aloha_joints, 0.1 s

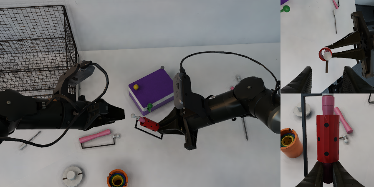R joints 10 89 -51 60 60 -106, 259 -78 171, 1 77 -64, 99 -10 -11, 11. L joints -20 79 -56 -62 52 16, 260 37 251, 19 -79 -58, -19 -61 77, 30. Camera 10 -6 783, 49 -3 -87, -6 -100 0
[-0.356, 1.374, -0.986, -1.079, 0.905, 0.282, 0.30, 0.179, 1.550, -0.886, 1.044, 1.052, -1.843, 0.11]

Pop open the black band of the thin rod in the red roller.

[-0.377, 1.398, -0.990, -1.095, 0.885, 0.310, 0.30, 0.179, 1.550, -0.886, 1.044, 1.052, -1.843, 0.00]
